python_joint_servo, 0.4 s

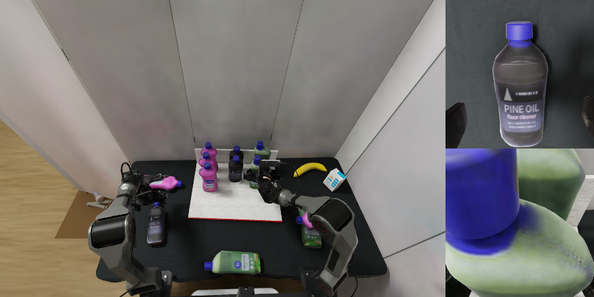R joints 36 107 -59 83 -33 -60, 448 -130 145, 83 -3 -55, -4 -100 0, 80. L joints 11 96 -62 -1 61 4, 291 361 116, -3 -2 -100, 14 -99 1, 99. Camera -115 41 975, 65 0 -76, -2 -100 -2
right.servo_j([0.621, 1.865, -1.038, 1.449, -0.571, -1.050])
right.gripper.move(0.080)
left.servo_j([0.185, 1.671, -1.075, -0.017, 1.065, 0.064])
left.gripper.move(0.099)

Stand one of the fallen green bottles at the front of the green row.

right.servo_j([0.615, 1.842, -1.059, 1.445, -0.620, -1.069])
right.gripper.move(0.039)
left.servo_j([0.199, 1.715, -1.066, 0.009, 1.137, 0.081])
left.gripper.move(0.100)
